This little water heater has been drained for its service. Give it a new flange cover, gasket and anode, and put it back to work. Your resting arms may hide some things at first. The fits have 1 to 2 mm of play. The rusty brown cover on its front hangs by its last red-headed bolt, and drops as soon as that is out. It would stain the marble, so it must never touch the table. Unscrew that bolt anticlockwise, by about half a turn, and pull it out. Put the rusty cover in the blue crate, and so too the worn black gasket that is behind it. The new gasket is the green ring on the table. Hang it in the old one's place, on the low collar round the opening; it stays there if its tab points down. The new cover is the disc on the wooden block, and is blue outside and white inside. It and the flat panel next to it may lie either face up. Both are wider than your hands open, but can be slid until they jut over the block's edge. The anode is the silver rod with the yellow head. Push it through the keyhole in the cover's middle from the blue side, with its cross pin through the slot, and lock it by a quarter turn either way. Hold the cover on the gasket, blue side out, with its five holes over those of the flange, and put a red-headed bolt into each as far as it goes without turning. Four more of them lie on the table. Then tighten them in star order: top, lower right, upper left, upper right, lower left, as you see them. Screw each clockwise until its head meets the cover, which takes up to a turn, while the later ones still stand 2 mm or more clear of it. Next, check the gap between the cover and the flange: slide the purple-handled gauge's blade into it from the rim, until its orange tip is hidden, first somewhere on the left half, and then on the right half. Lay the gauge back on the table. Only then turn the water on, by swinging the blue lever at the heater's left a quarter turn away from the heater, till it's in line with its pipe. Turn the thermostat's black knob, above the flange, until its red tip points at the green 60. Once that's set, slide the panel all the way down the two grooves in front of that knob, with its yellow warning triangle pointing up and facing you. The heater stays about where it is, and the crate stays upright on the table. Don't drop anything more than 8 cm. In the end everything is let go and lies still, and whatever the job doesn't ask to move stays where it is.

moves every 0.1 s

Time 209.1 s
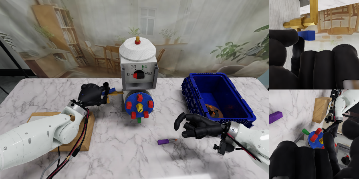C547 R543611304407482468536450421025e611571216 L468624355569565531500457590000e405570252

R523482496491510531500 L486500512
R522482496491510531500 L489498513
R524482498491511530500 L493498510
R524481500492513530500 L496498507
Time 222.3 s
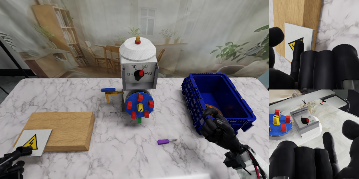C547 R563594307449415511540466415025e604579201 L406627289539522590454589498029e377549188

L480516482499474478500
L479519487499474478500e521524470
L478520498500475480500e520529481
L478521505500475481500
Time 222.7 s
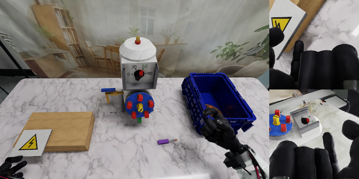C547 R563594307449415511540466415025e604579201 L398636284509516598487598485029e385558178

L485515508501482486500
L491510507500489492500
L496504505500495496500
L498500503
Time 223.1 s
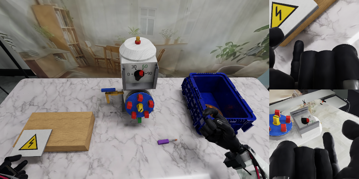C547 R563594307449415511540466415025e604579201 L395639286497516599500599484029e388564179

hold
hold
L498499512
L497498523501499500500
L497497523
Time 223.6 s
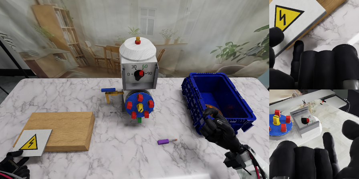C547 R563594307449415511540466415025e604579201 L394639290496516599501599484029e388566182

L499498518
L500500509500500500469
L500499502500500500469
hold
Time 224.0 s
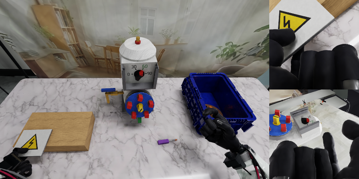C547 R563594307449415511540466415025e604579201 L394639294496515599501599485005e387568185

L500498499
L500489496
L500480493
L500475492
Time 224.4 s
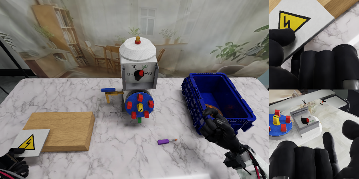C547 R563594307449415511540466415025e604579201 L394634292495515599501599485005e387565183

L500474491
L500484494
L500494498
hold
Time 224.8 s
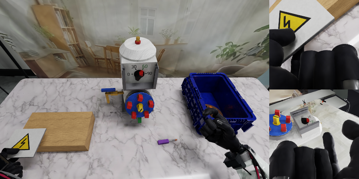C547 R563594307449415511540466415025e604579201 L394629290495515599501599485005e386562180

hold
hold
R485498500499500493500 L503491499
R470496500497500485500 L505482498500502501499
R457497502500505479500 L518470501510510508499
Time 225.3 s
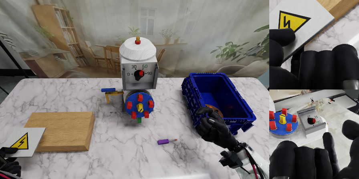C547 R557593308440421513535459416025e607576200 L395625290497515599500599485005e386561179

R451503506503510474500 L530463503518516515499
R453501506509514476500 L548469504518518514499
R458499507514516478500 L557475508518518513499
R464494506515515484500 L561480511517517511499e498508512
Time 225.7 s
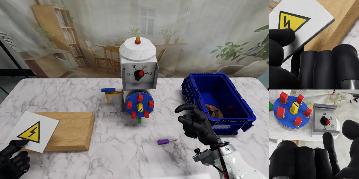C547 R537595311416449521496466406025e603579199 L414610294523487596474595519005e386559176

R471488505516512489500 L561482512515516510499e500516517
R483491504509506494500 L561482514515516509499
R492496503 L560482514515515509499
R497498501 L559484514515515509499
